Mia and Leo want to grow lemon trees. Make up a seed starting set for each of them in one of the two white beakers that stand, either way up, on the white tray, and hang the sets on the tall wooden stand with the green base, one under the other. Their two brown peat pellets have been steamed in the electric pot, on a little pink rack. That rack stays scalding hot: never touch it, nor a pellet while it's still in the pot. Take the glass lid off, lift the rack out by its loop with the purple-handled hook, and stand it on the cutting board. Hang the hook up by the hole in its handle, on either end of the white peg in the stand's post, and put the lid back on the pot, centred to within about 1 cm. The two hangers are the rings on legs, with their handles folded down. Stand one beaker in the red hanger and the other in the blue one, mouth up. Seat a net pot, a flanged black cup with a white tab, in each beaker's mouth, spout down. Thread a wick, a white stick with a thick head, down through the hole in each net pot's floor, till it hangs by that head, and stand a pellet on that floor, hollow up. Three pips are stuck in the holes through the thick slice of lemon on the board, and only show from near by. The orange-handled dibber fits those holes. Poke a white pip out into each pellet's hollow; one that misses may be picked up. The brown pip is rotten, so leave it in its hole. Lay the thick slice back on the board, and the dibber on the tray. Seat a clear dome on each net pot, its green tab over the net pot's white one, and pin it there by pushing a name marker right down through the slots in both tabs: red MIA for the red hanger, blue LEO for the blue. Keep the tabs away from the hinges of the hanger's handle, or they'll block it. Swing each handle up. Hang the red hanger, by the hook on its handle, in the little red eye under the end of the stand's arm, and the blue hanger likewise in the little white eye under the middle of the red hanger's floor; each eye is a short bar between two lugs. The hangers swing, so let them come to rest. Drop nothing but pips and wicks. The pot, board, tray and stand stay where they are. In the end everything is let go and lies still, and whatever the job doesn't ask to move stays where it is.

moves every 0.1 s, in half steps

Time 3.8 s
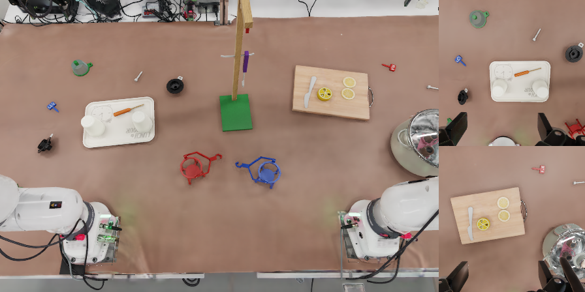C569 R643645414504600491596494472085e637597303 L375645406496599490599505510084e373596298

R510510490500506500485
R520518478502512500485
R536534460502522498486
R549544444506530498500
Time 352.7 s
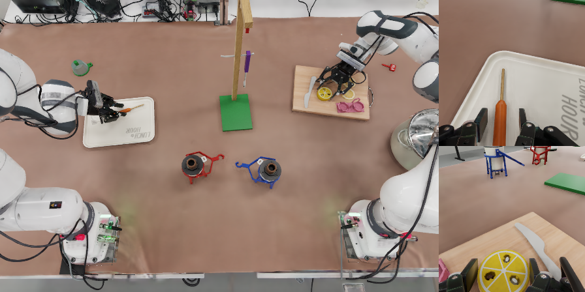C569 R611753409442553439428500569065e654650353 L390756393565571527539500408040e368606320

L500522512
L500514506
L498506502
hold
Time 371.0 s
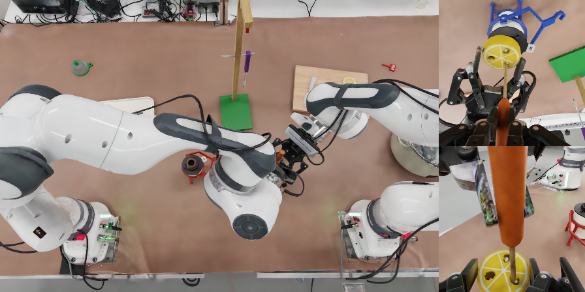C569 R540722311437554444433500575065e622594282 L543698318535571561413501549015e412606297

L494520500
L494522498
L494522498
L492522498
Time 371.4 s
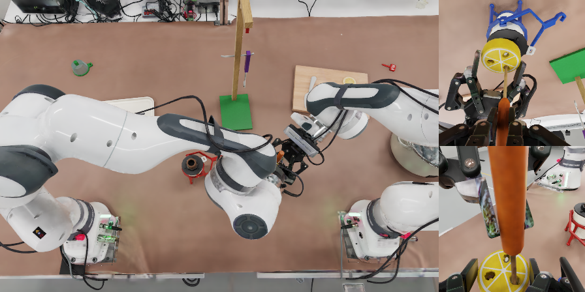C569 R541722311437554444434500575065e622594282 L543700319535571561413500549015e413607298

L492524498
L492520498
L492516496
L492510496
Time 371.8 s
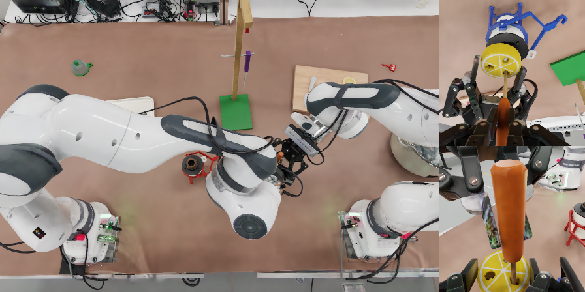C569 R541722311437554444434500575065e622594282 L543703319534572561413500549015e413608299

L492504498
L492502498
L492500498
L492500498
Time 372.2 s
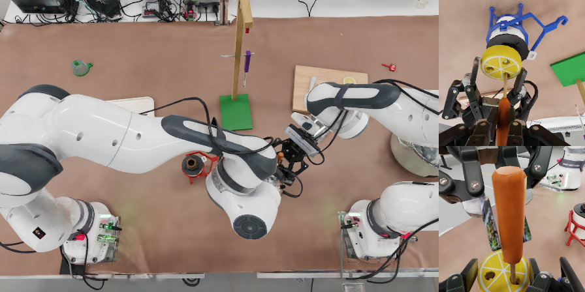C569 R541721311437554444433500575065e622594282 L543703318534572561413501549015e414608299

L492500500
L492498500
L494498500
L494496502
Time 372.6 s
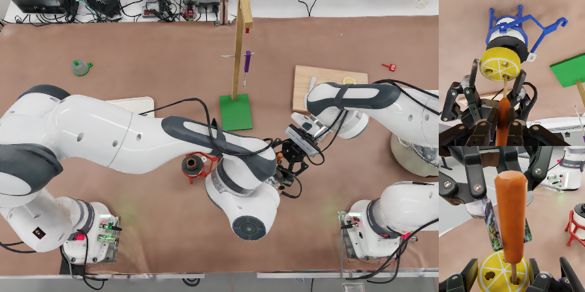C569 R541721311437554444433500575065e622594282 L543704318534571561413501549015e414608299

L496494502
L496494502
L496494502
L498488502
L498480502
L498470500
L498462500
L498458500
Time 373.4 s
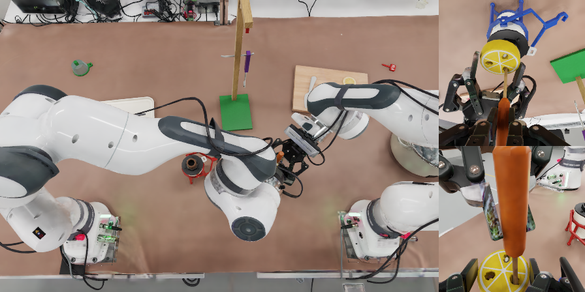C569 R541722311437554444434501575065e622594282 L543700319536570562413501549015e412607298

L496456498
R496484500 L494444498496500506490
R496468500 L492434498494500506490
R472460506 L470434502494500508490
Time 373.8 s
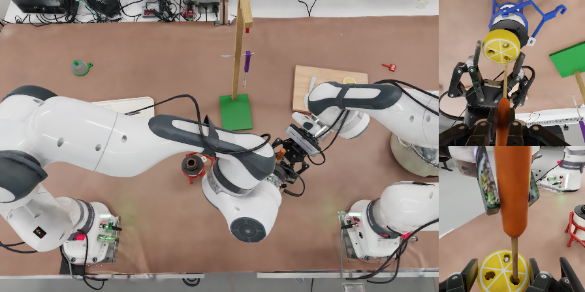C569 R541720311437553443433500575065e622594281 L543694318536569563413502548015e410605296

R450460510 L448442506494500508490
R422470513 L422460505496502506490
R402482511 L402478505496504506490
R412494509 L412490503498504506490
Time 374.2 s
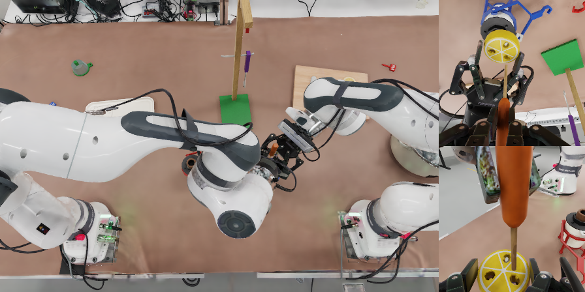C569 R534715313438555445433500575065e621594278 L535687320535570562412502548015e401599288

R406502511 L406492503498502506490
R400508515 L404492501
R408508515494502504490 L422492497
R400508517494502504490 L416488501
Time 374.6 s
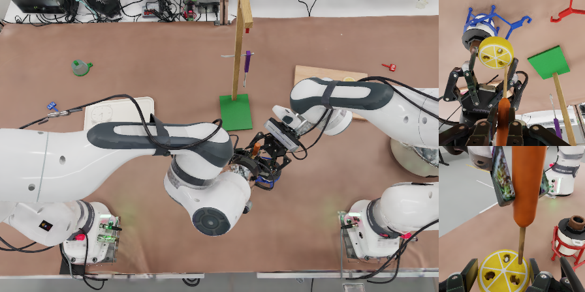C569 R524714314438557445433499574065e620594283 L522688320534571561412501548015e391595276

R394510519492502504490 L412486503
R406510515494502504490 L426484501
R400510515494500504490 L420482503
R398512517494500502490 L416480497
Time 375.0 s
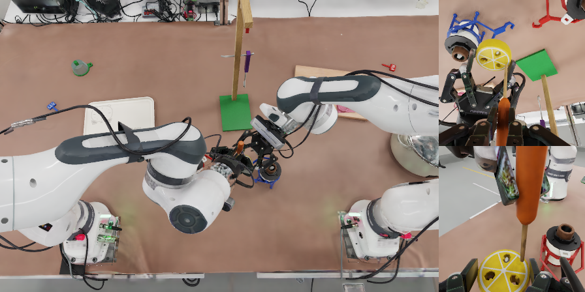C569 R513714316437555446434498575065e619596293 L510688322533571562412500547015e382594263

R410512515 L430484491
R404512515 L424482491
R398514517 L418484491
R410514515 L432486489
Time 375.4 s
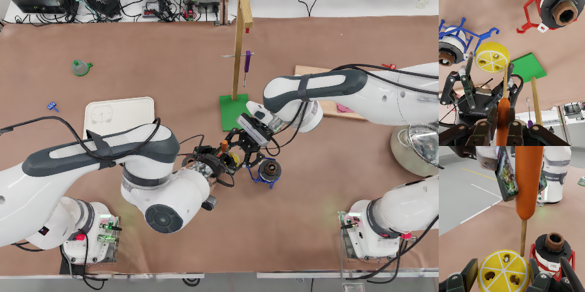C569 R502713317437555446434499575065e617599302 L498688322532571562411500546015e373595254

R402516517 L426486491
R398518519 L420486491498506498490
R410518519 L434488491498506498490
R402520521 L428490491498506498490
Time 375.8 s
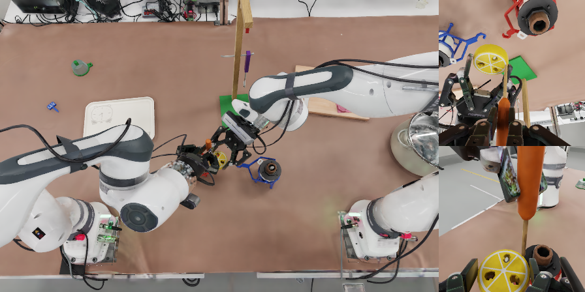C569 R491712319437555445434499575065e614603310 L487688323532571563411500546015e362598248

R402522523 L428494491498506500490
R410524523 L438496491498508500490
R414526521 L444498491498508500490
R422530521 L452500492498508498490
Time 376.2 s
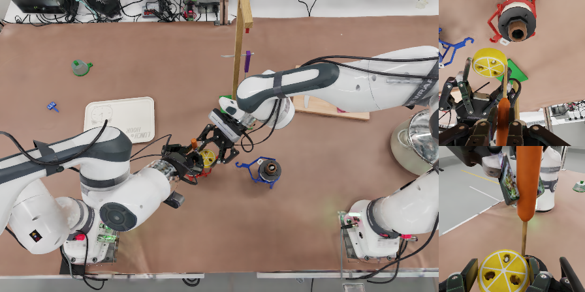C569 R482712320437554445433499575065e610607316 L476689324532571563411499546015e353601245

R428532519 L460500492498508498490
R436532517 L468498492498508498490
R448536516 L480504490496508500490
R458538514 L492508488496508500490e480506504
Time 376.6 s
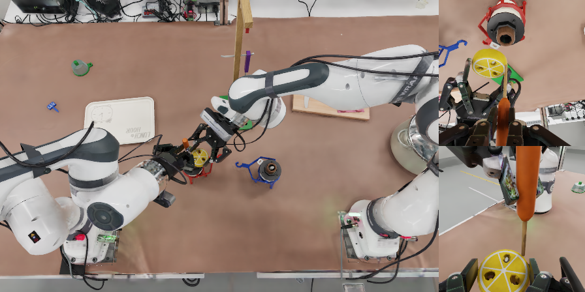C569 R476713321437554444433499575065e607610319 L470690325532570564411500545015e348603243

R466540514 L500510488496508500490
R470542514 L506512488496508500490
R472542512 L508512490498508500490
R472544512 L510510492498508500490
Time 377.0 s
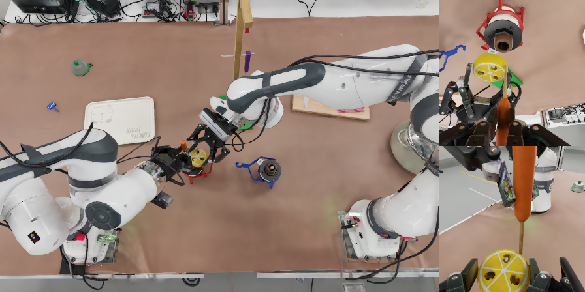C569 R475715322437554444434500575065e606612321 L469693324532571562411500546015e347604243

R474540510 L512504494500506500490
R474536510 L514500494500506500490
R476534510 L516496496
R476532510 L516494496500506498490
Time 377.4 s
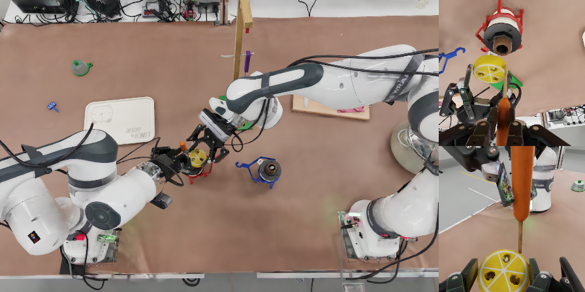C569 R475716322437553444434500575065e606613322 L468694324532572562411500546015e347604243

R478532510 L516494496500506498490
R478532508 L516494496
R478528506 L514494498
R482522502 L514492498
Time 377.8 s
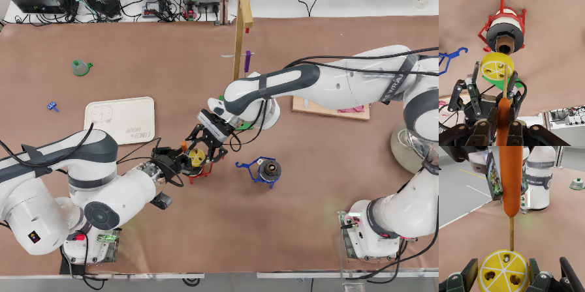C569 R473718323437554445434499575065e604615323 L469694323534571561412501548015e347604243

R488516500 L510494500
R498510500 L506496502
R504502500 L504498502
R506496500 L504498502
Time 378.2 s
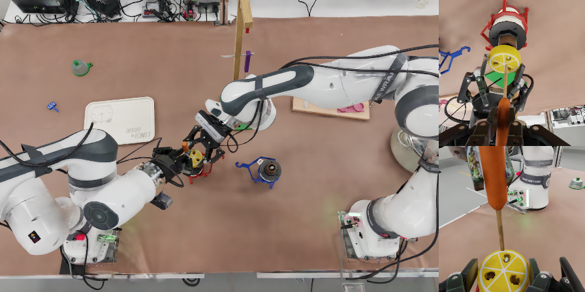C569 R471721323436553444434500575065e603617326 L470693323535571561413502549015e347604243

R508492498
R508494498
R508494496
R508494496 L500504500
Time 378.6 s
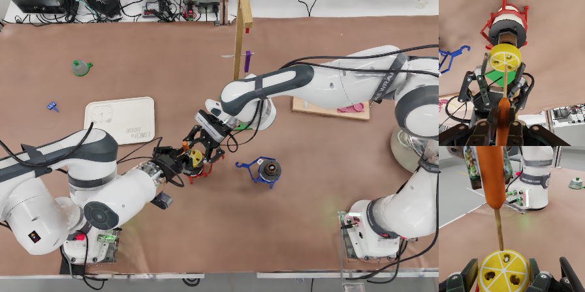C569 R471720323436553444434500575065e603617326 L471693323535571561413501549015e348604242

R508494496 L500504500
R508494496 L500504500
R508496496
R508498494
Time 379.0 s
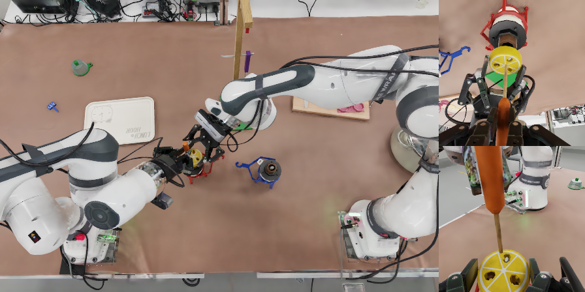C569 R471720323436554445434500575065e603617325 L471693323535571561413501549015e348603243

R508500494
R506502496
R504500498
hold
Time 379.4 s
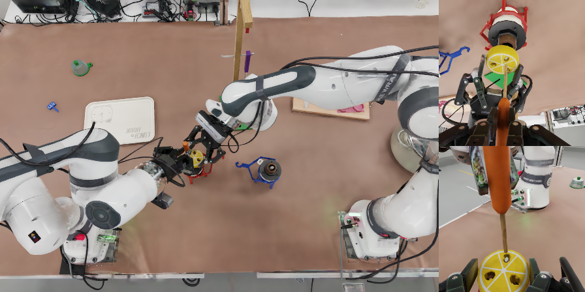C569 R472720323437554445434500575065e603616324 L471693323534571561413500549015e348603243

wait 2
R500502502 L498506500
R500504502 L498512500
R500506500 L498514500
R498508500 L498520500
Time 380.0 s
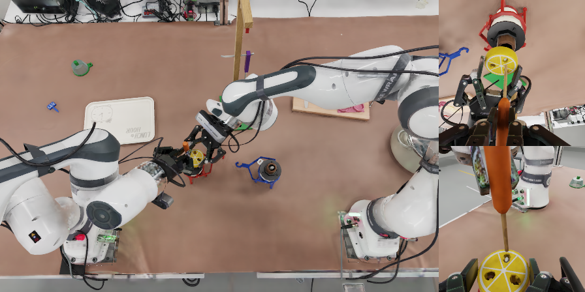C569 R472720323437554445434500575065e603616325 L470694323534572561413500549015e349603243

R498510500 L500522498
R496510500 L500520498
R496508500 L502516496
R496508502 L502512496
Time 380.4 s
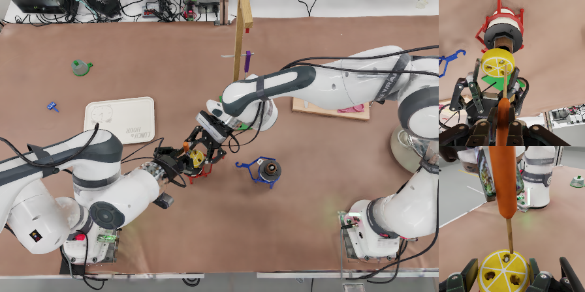C569 R473720323437555445434500575065e604616325 L470696324532572562413498549015e351603242

R496508502 L502510494498500494490
R496508502 L502508494498500494490
R494506502 L502508494498500494490
R494506502 L500508496
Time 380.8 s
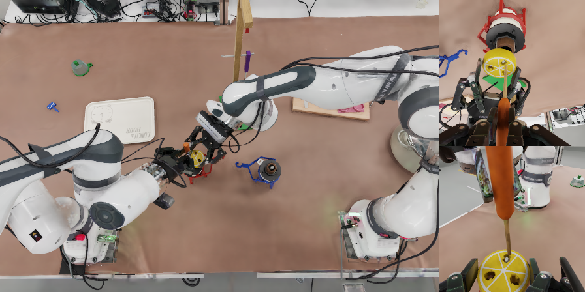C569 R473721322437555445434501575065e603616325 L471696323534571561413499549015e351602242

R494506502 L498508498
R494506502 L496504498
R494504504
R494502504
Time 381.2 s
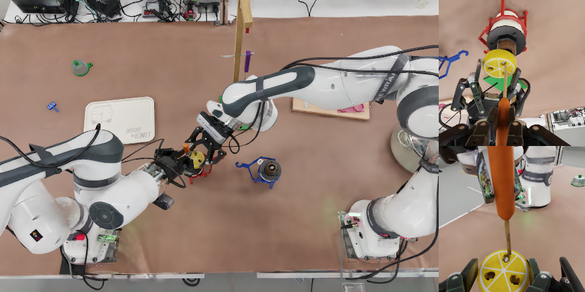C569 R473721322437554444434501575065e603617325 L470697323534572561413500549015e351602242

R494500506
R494498506
R494498504
R496498502
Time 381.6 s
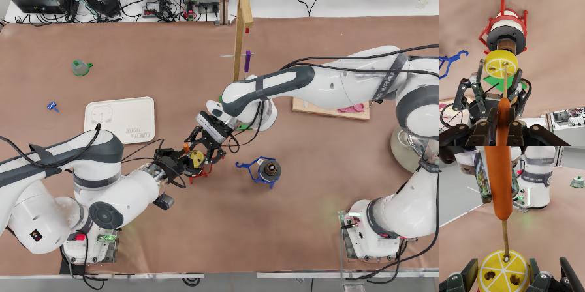C569 R472721323437554444434500575065e603617325 L470697323534572561413500549015e351602242

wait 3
L500504500
L500508500
L500514500
L500520502
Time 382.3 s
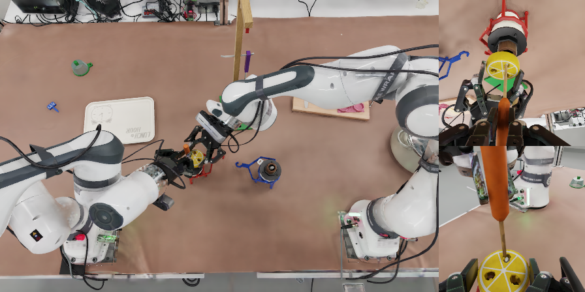C569 R472721323437554444434500575065e603617326 L471698323535571561413500549015e352602242

L500522504
L500524506
L500528506
R498496496 L500532504
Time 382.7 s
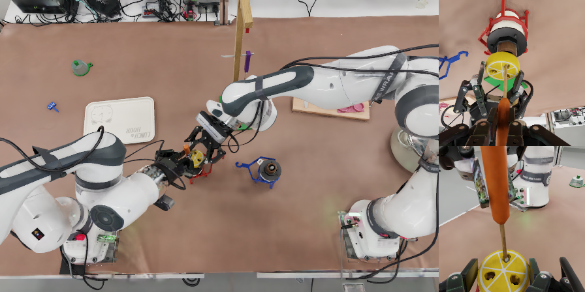C569 R472722323437554445434500575065e603617326 L471699323535570562413500549015e354603240

R498496498 L500528504e526488512
R498496498 L502524500e522488516
L504518500
L504514500
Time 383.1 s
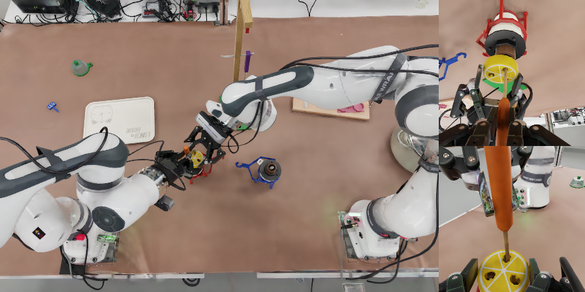C569 R472722323437554444434500575065e603617326 L470701323535570562413500549015e355602240

L504512502
L504510502
L504508502
L506504502
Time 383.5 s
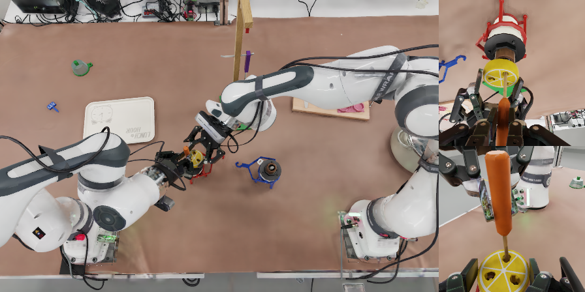C569 R472721323437554444434500575065e603617326 L470703323534571561413500549015e356602241

L506500502
L506496502
L506496502
L506494500
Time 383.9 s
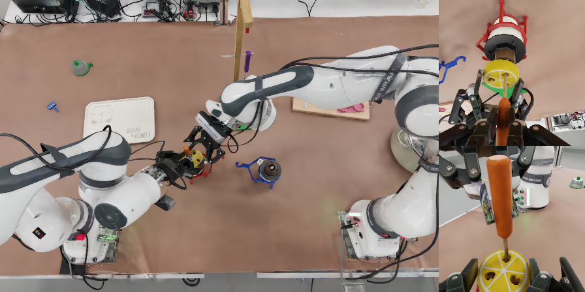C569 R472721323437554444434500575065e603617326 L470703323534572561413500549015e357601242

L504496500
L504496500
hold
hold
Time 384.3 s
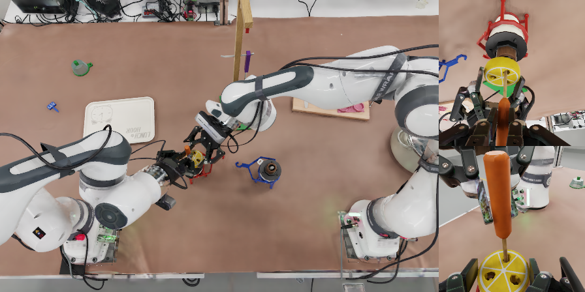C569 R472721323437554444434500575065e603617326 L471702324534571561413500549015e357601242

hold
hold
L498504498
L498502498
L498502498
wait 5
L496486500
L496470500
L496452500
L496434498
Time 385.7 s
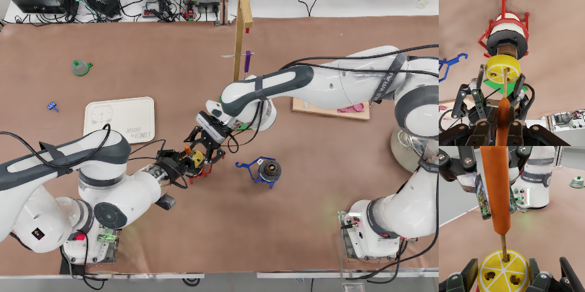C569 R472722323437554444434500575065e603617326 L471700324534572561413501549015e355601244

L486426486
L476422474
R512490508 L452432464500494500490
R522482516 L430444457498490502490
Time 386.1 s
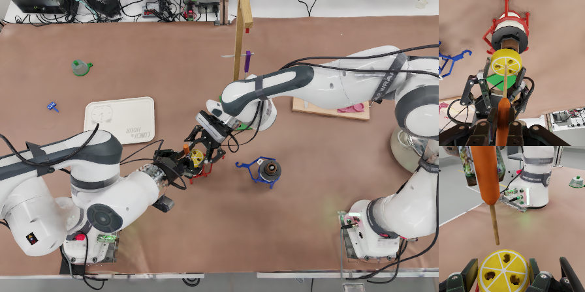C569 R472721324437554445434500575065e603617325 L470693320533573560412500547015e346602247

R534468522 L420470483492478504490e398540513
R546456526 L418498509484468508490e438522517
R558444531 L424520529476464508490
R568438531498498500490 L434532535472460506490
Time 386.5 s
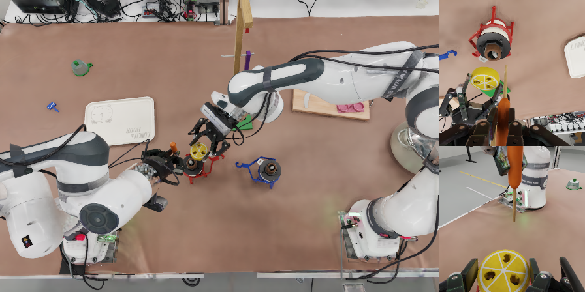C569 R476716328436554445434499575065e606614324 L461691321523576561407499536015e338605248

R564444525 L450530528474466506490
R568450527 L458530524476468504490
R574458529 L466528522476468504490
R578460531 L468528522474468504490
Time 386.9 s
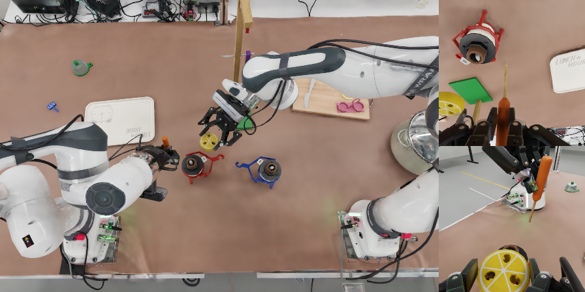C569 R486707334437553444434500575065e613608318 L454696327512582556402501520015e340604249

R564470525 L476522516478474504490
R566474527500498500490 L476522516478474504490
R570478531 L474522516476472502490
R580478537 L470524518474470502490e528480532
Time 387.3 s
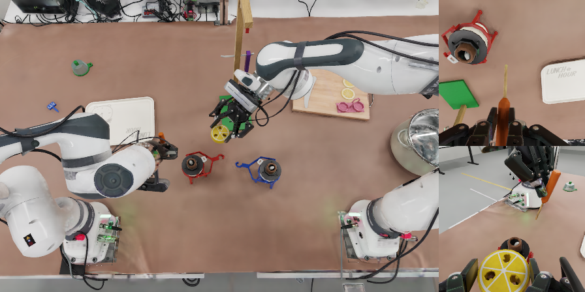C569 R496703340437553444434501575065e618604314 L450699331505586551400501508015e344601251

R568486531 L476520514478474502490e522482530
R574490533504494502490 L476520514478474502490
R578492533504492502490 L476522512476472500490
R586494539504492500490 L472524516474470500490
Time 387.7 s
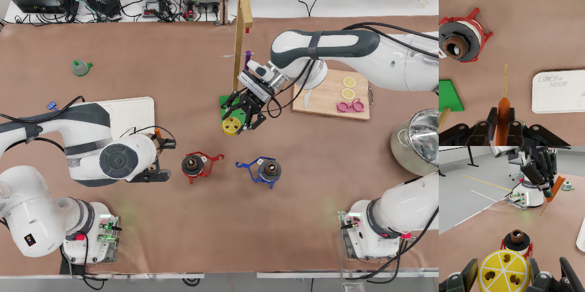C569 R505699346436552443434502576065e621602312 L446702335500590544400502496015e347599255

R572498533504492500490 L478520512478474500490
R574500535506492500490 L476520514478474500490
R578502535506492502490 L476522512476472500490
R586502539506490502490 L474522516474470498490
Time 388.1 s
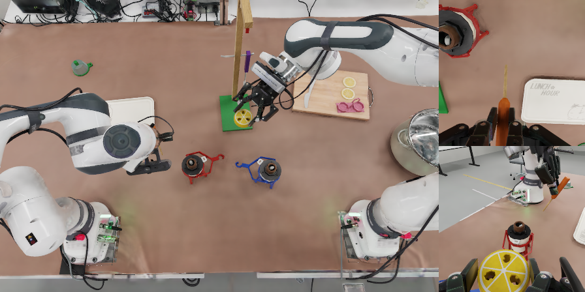C569 R514698351437553443434502575065e623601311 L442705338496592538401502485015e350598257

R574502531504492502490 L480518510478476498490
R576504533504492500490 L478518512478474498490
R578506537504492500490 L478520512476472496490
R586506541506490500490 L474522514476470494490
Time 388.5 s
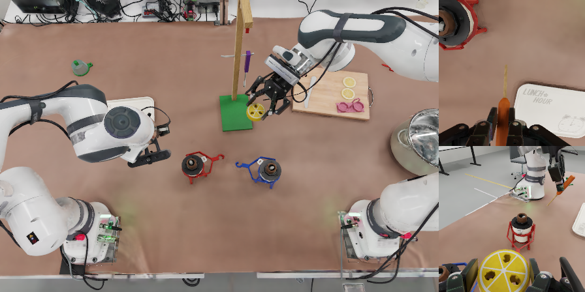C569 R526698358437553443434502575065e626601311 L438708342493595529404502472015e353596260

R570504535506492502490 L480518510478476496490
R570504539504492502490 L480518510478476494490
R574508543504490502490 L482520512478474494490
R582508547504490502490 L480522516476470492490
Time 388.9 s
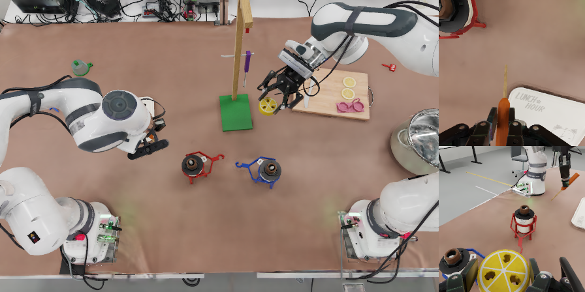C569 R537698363438554443433502575065e629601312 L434711346493597521408502460015e356595262

R566508541504490504490 L486516512480476494490
R566512545502492504490 L486518512480476492490
R570518547502490504490 L486518512480474490490
R575522553502490504490 L484522516478472488490
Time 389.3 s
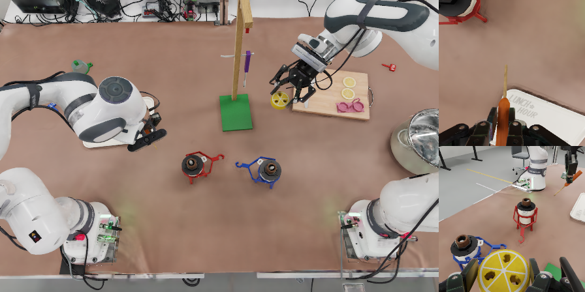C569 R548698369439555444433502574065e631601313 L430714349493599514414501449015e358594265

R562522545500490506490 L488516514482476488490
R564526549500490506490 L490518516482476488490
R568530551500490506490 L492518518482476486490
R575532557500490506490 L488522520480474484490
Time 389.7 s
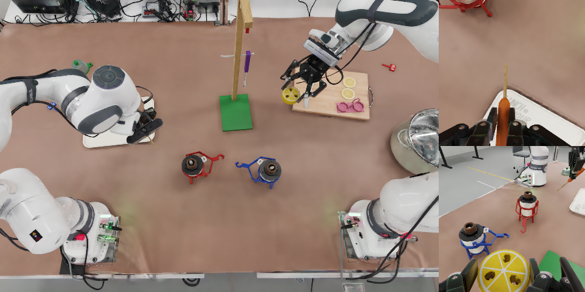C569 R558699375439556444433501574065e634602316 L426717352496600506421501438015e360594268

R560530549498490506490 L492518518484480486490
R564532549498490506490 L492518520484480486490
R566538551498488506490 L492518520484478484490
R573542555500488506490 L488520524482476482490
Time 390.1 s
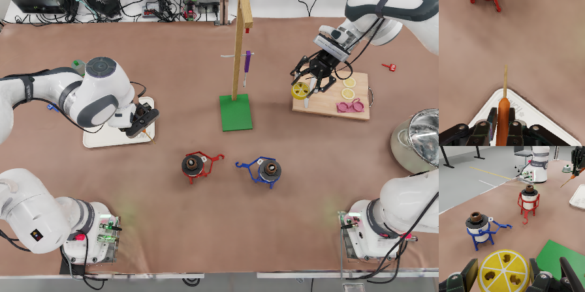C569 R568702381440555443432502573065e637605320 L423720355500600501431501428015e361593272

R562536549500490508490 L492516520484482484490
R564540549500490508490 L490516522486482484490
R568546551500490506490 L492518522486482482490
R575550553500490506490 L490520526486478480490
